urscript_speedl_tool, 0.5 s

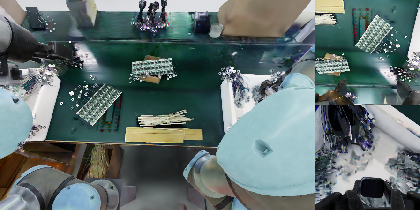R 454 636 316, 1 100 0, -47 0 88, 45. L -298 347 319, 1 89 46, -100 0 2, 87. Camera 761, -2 90 44, 100 2 0

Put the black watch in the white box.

speedl(in_tool([0.000, 0.000, 0.056, 0.00, 0.00, 0.00]), a=5) # right
rq_move(239) # right
speedl(in_tool([0.000, 0.000, 0.000, 0.00, 0.00, 0.00]), a=5) # left
rq_move(0) # left
